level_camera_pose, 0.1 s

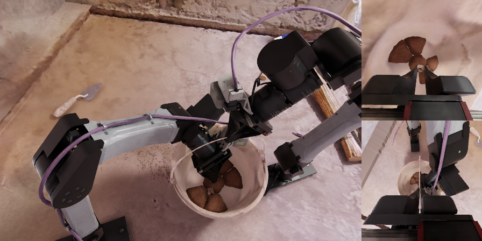R 103 449 283, -72 67 -18, -26 -2 96, 2. L 95 660 290, 61 76 -24, 14 -40 -91, 20. Camera 771, 0 81 59, 100 0 0
R526612321428567482474498596002 L524665323561576476514460409020

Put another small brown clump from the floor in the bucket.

R526612321428567482474498596000 L523664321562575476512461409000
